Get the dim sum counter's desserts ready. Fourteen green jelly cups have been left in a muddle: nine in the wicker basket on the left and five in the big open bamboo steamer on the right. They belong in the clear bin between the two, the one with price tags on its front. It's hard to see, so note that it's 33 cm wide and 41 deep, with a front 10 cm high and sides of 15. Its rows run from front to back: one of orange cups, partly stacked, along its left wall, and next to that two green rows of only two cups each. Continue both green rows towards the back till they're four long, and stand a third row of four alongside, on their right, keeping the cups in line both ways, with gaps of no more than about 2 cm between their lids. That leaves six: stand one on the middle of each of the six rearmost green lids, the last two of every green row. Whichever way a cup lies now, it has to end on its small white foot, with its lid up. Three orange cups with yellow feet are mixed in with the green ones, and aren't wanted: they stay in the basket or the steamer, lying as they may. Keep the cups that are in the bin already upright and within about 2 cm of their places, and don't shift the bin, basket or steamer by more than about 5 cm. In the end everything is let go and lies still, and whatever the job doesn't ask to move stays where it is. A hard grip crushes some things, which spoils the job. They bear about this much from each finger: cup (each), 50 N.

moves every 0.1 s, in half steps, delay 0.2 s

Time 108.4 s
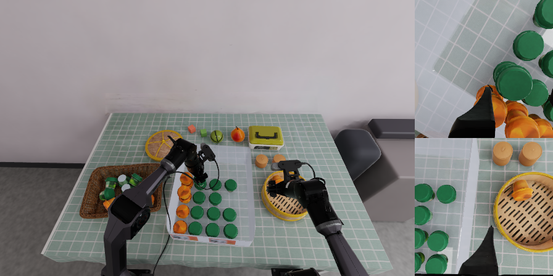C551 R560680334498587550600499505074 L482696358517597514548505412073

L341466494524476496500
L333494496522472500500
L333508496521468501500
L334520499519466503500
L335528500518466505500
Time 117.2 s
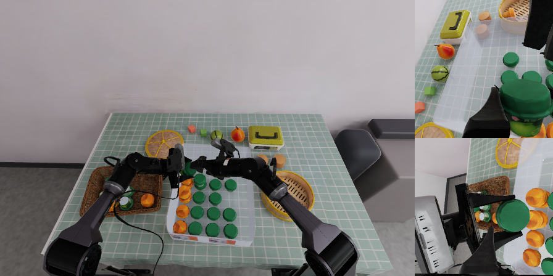C551 R484662344429560537567573513074 L477670348570565530511531406058

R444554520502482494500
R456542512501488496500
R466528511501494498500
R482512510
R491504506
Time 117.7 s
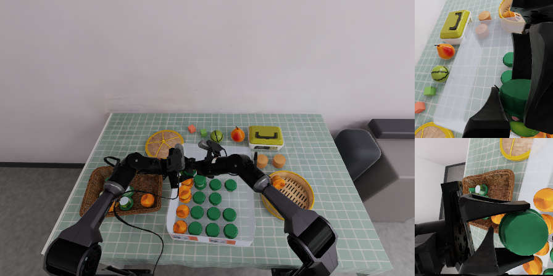C551 R474671347427562529568571519074 L477670348570565530511531406058

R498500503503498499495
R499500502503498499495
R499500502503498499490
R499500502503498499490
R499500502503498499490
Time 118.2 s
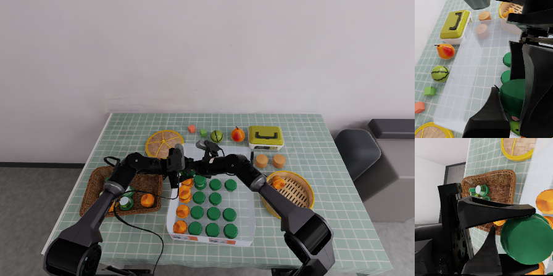C551 R473672348427561529567571519070 L477670348570565530511531406058

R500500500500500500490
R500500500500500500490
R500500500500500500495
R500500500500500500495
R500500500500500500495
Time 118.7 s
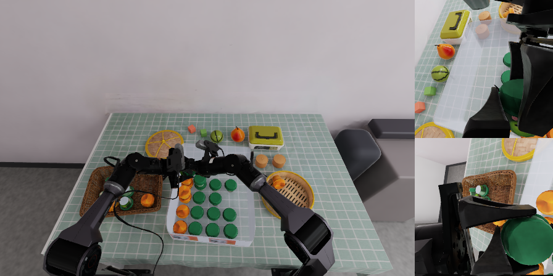C551 R473672348426561529567571520059 L477670348570565530511531406058

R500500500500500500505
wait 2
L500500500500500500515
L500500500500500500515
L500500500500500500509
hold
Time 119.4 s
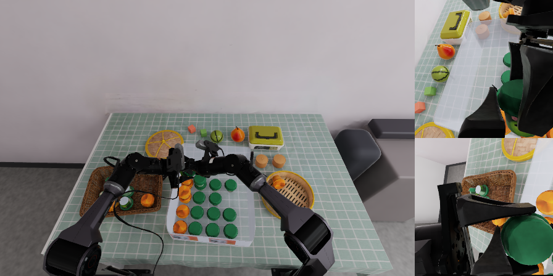C551 R473672348426561529567571520059 L477670348570565530511531406067

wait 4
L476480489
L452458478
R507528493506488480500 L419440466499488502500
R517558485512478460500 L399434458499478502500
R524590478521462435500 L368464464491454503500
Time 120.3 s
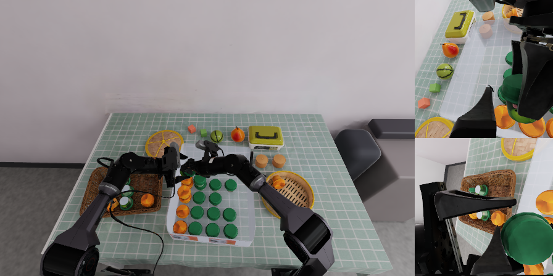C551 R473673348427561529568571521059 L472666348569564533514533406072

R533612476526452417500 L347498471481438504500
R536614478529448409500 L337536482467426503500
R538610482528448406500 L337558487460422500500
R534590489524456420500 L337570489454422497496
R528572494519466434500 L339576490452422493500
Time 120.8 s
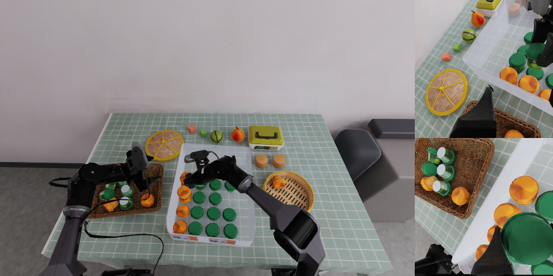C551 R477690343453585522580531551059 L443660343552568551548526416072

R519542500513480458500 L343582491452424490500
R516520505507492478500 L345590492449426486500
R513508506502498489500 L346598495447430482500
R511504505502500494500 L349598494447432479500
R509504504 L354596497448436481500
